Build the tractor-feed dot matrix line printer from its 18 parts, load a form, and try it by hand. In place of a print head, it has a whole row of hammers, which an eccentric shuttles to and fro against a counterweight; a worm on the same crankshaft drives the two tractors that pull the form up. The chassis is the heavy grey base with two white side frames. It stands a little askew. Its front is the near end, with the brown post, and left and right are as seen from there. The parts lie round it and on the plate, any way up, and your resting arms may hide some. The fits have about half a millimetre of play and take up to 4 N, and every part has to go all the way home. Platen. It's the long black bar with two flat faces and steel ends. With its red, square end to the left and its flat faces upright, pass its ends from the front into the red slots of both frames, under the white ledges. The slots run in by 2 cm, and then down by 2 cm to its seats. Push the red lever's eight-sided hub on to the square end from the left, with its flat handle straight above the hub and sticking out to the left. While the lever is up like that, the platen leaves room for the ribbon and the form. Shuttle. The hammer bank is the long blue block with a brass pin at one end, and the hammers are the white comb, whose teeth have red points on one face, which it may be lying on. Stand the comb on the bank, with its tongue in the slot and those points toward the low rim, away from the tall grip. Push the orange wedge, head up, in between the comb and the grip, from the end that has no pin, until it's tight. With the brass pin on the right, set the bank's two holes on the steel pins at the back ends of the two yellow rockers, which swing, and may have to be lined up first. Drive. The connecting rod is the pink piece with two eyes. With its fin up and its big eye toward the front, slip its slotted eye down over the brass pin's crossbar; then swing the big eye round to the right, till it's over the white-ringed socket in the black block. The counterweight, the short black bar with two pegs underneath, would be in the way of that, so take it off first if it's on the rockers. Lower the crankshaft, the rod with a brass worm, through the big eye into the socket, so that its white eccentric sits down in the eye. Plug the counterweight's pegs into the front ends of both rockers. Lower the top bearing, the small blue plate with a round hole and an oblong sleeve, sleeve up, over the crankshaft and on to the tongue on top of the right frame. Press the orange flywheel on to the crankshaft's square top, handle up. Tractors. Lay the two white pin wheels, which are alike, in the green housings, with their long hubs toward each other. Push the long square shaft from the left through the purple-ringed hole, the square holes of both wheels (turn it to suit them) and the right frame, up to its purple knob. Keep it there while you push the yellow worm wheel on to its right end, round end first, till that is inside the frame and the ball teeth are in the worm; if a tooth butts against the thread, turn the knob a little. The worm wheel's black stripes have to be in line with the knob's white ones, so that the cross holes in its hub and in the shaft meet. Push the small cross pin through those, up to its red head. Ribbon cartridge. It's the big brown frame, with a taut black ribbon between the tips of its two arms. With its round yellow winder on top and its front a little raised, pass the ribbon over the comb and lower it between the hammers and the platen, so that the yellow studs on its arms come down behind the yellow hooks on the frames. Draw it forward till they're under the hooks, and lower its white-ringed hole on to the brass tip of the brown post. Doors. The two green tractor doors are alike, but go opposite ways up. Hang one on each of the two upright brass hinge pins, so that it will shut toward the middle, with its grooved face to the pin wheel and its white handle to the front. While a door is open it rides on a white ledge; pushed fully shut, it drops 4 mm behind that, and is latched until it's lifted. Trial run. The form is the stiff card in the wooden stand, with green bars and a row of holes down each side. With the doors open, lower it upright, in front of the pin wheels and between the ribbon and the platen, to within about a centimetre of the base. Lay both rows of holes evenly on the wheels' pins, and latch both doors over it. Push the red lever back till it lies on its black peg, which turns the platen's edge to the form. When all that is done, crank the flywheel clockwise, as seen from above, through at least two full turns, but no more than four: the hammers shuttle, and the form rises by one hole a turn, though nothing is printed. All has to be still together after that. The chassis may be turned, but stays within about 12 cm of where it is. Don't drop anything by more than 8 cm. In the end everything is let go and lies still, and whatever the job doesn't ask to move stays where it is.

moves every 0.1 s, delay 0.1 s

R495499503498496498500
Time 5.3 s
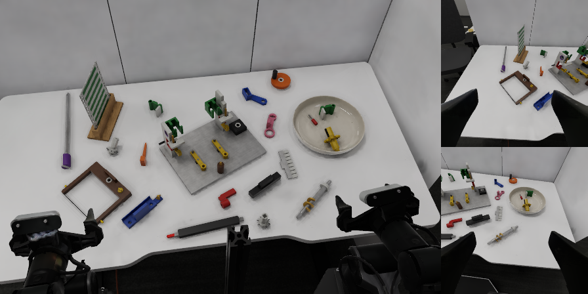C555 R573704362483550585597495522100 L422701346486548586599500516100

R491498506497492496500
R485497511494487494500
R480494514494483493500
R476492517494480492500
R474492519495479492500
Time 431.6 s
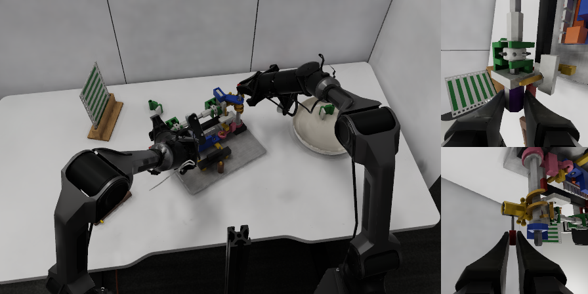C555 R511726453429558540451500413009 L458737419458565564536576446024

R499489499 L502499501
R499489499
R499489499
R498490499 L502499501
R497489500501500503492
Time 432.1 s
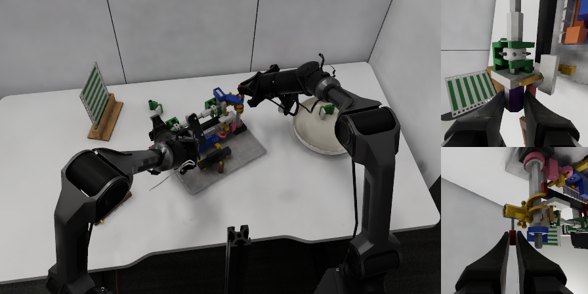C555 R512727453430559540452502412009 L458737419458565564536576446024

R497489500501500503492 L502499501
R497490500 L502499501
R498490500 L502499501
R498491500 L502499501
R499493500
R500496501 L502499501
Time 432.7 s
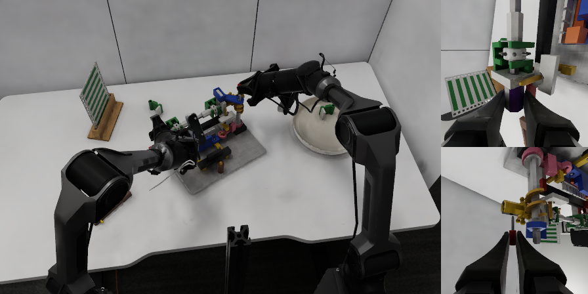C555 R511725453429558540452501412009 L458737419458565564536576446024

L502499501
L502499501
hold
R502501502
R505502503 L502499501
R505503504
R504503503 L502499501
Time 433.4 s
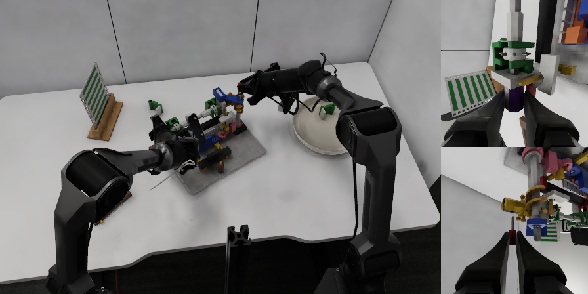C555 R512724453429557540452501412009 L458737419458565564536576446024

R502503502 L502499501
R501504501 L502499501
R500504501 L502499501
R500504501
R501504501 L502499501
R501503500
R501502500
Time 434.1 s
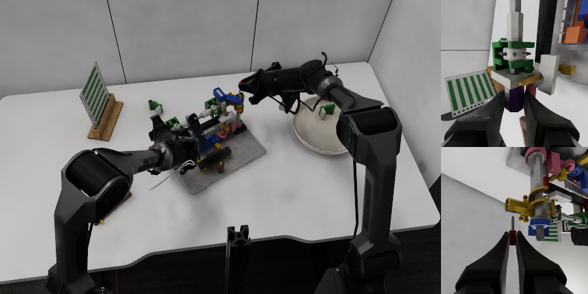C555 R513724454429557540452502412009 L458737419458565564536576446024

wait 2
L502499501
L502499501
hold
R499501500 L502499501
hold
R499501499
R498501499 L502499501
R498501498
R498501498
R498502498
R498502498
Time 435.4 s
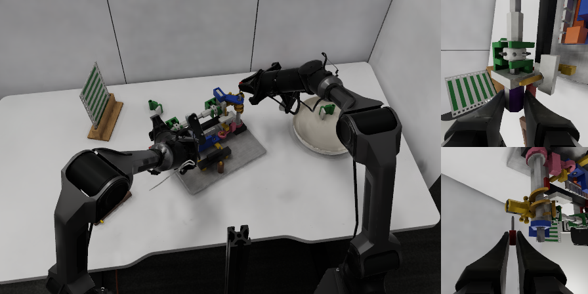C555 R513725454428557540452502412009 L458737419458565564536576446024

R498502498 L502499501
R499502498
hold
L502499501
L502499501
L502500501
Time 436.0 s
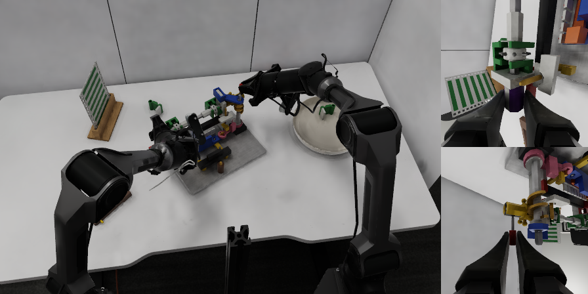C555 R512726453428558540452501412009 L458737419458565564536576446024

L502499501
L502499501
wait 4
L502499501
hold
L502499501
L502499501
R499500501 L502499501
hold
hold
R500501501
R500502502
R500502502 L502499501
R500503501
R500504501
R500505501 L502499501
R500506501
R500507501
R500508500
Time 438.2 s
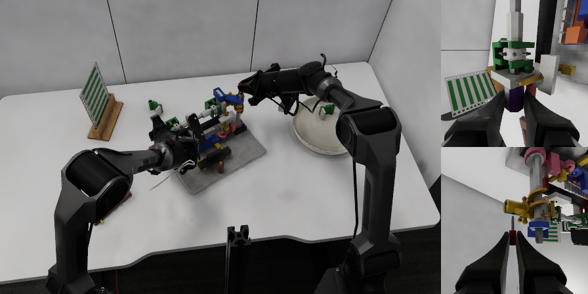C555 R512725453428557540452502412009 L458737419458565564536576446024

R500509500 L502499501
R500508500
R500508500
R500507499
R500507499
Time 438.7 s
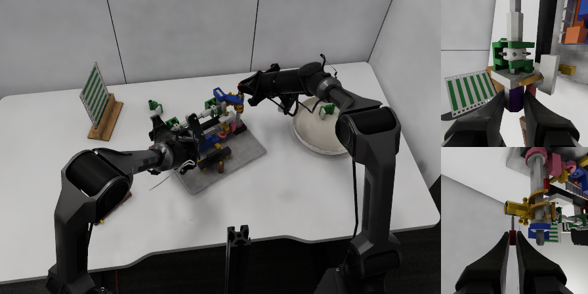C555 R512726454428557541452502412009 L458737419458565564536576446024

R500507499
R500506499 L502499501
R500505499 L502499501
R500504499 L502499501
R500504499
R500504499
R500503500 L502499501
R500503500 L502499501
R500503500
R500503500
R500503500
R500502500
R500502500 L502499501
R500502500 L502499501
L502499501
L502499501
L502499501
hold
L502499501
R501501499
L502499501
R501501499 L502499501
R501501498 L502499501
R501501498
R501501498 L502499501
R501501498 L502499501
R502501497 L502499501
R502501497 L502499501
R501500498
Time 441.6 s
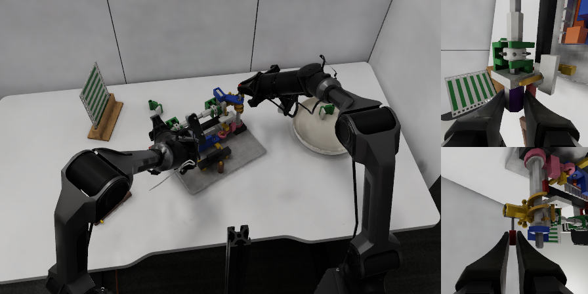C555 R512727453429557540452501413009 L458737419458565564536576446024

R501494499
R501492499 L502499501
R501493500
R501493500
R500493500
R499494500 L502499501
R499494500
R499495500
R499495501 L502499501
R499496501
R499496501 L502499501
R499496501 L502499501
R499496500 L502499501
R499496501
R499497501
R499497501
R499498500 L502499501
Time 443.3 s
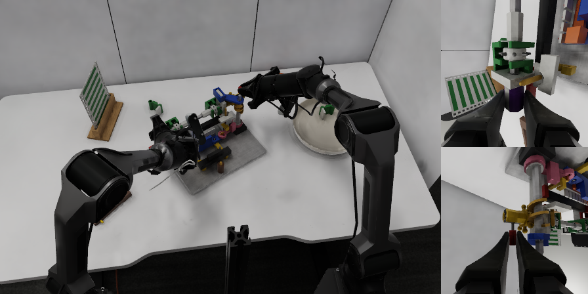C555 R512728453429558540452502412008 L458737419458565564535576446024

R499498500 L502499501
L502499501
hold
L502499501
hold
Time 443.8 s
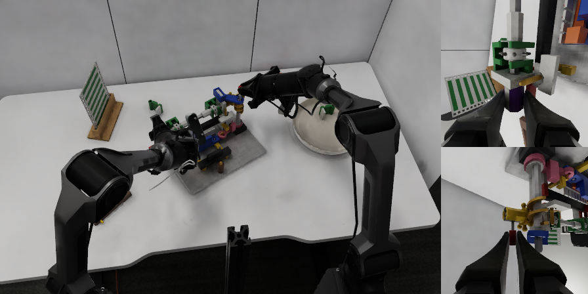C555 R512728453429558540452502412008 L458737419458565564536576446024

L502499500
R499500500
R499500500500500500514
R500500500500500500510
R500500500500500500507
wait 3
R510495497
R520489493
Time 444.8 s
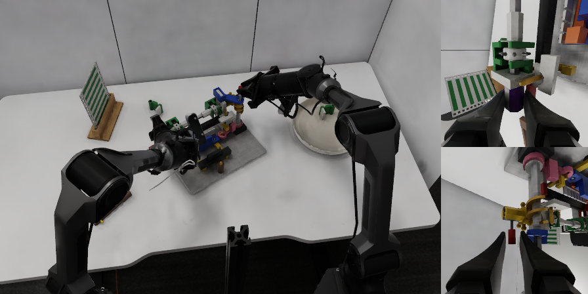C555 R512727453428557540452502412018 L458737419458565564536576446024

R519477491
R516471492
R499479499
R487488505
R482496509
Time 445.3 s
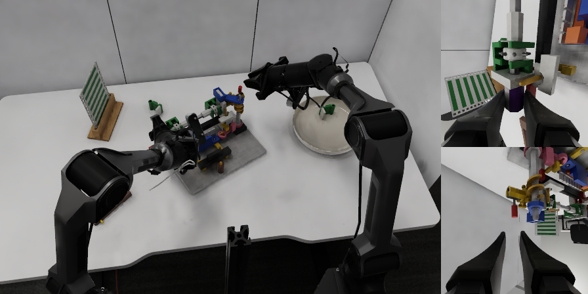C555 R516716452428556541452502413018 L458737419458565564536576446024

R480503507
R487513505
R494517503
R498519502
R498518502
